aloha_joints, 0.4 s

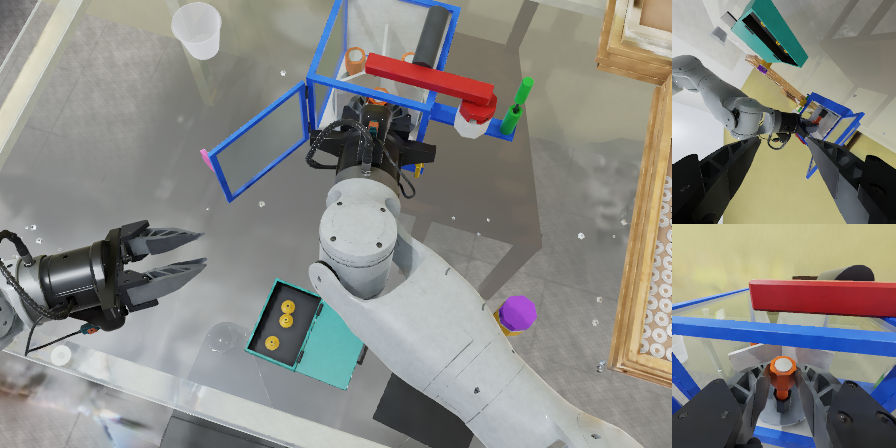R joints -58 -73 24 -90 52 10 -53, 547 35 103, 93 15 -34, 15 -99 -1, 26. L joints 131 -34 -89 -101 109 8 54, 287 183 122, 55 -83 -2, 68 46 -57, 54. Camera 123 -42 834, 32 10 -94, 30 -95 0
[2.291, -0.601, -1.552, -1.760, 1.906, 0.140, 0.940, 0.69, -1.009, -1.270, 0.422, -1.564, 0.910, 0.171, -0.931, 0.33]

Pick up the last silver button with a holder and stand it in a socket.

[2.291, -0.601, -1.552, -1.760, 1.906, 0.140, 0.940, 0.71, -1.016, -1.274, 0.414, -1.539, 0.903, 0.151, -0.917, 0.00]
